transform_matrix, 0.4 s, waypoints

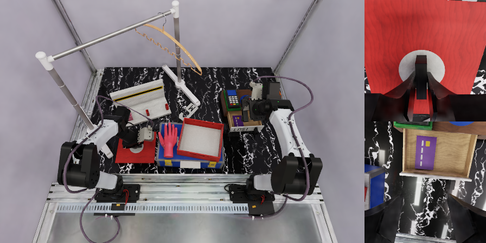R 311 -305 158, 52 9 -85, 15 -99 -1, 67. L 220 243 36, 2 -42 -91, -100 -4 0, 15. Camera -171 12 947, 50 0 -86, 0 -100 0
right matrix: 0.843 0.151 0.517 0.311 0.123 -0.988 0.089 -0.305 0.524 -0.012 -0.852 0.158; gripper: 0.067
left matrix: 0.039 -0.999 0.020 0.220 -0.906 -0.044 -0.420 0.243 0.421 -0.001 -0.907 0.036; gripper: 0.015

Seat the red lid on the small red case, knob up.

right matrix: 0.842 0.152 0.517 0.311 0.124 -0.988 0.089 -0.305 0.524 -0.011 -0.852 0.158; gripper: 0.068
left matrix: 0.033 -0.999 0.017 0.221 -0.908 -0.037 -0.417 0.244 0.417 -0.002 -0.909 0.062; gripper: 0.000
